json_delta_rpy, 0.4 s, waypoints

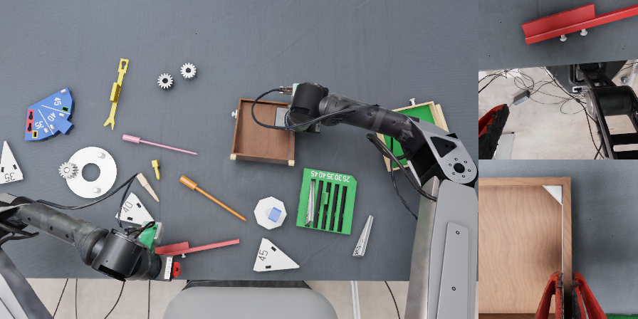R 464 -131 58, 1 -1 -100, -13 -99 1, 5. L 134 196 157, -25 -6 -97, -8 -99 9, 98. Camera 279 0 995, 11 1 -99, -2 -100 -1

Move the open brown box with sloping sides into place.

{"right": {"position": {"x": -1.4, "y": 2.0, "z": -5.4}, "rotation": {"roll": 0.4, "pitch": 0.0, "yaw": -0.1}, "grip": 0.00}}
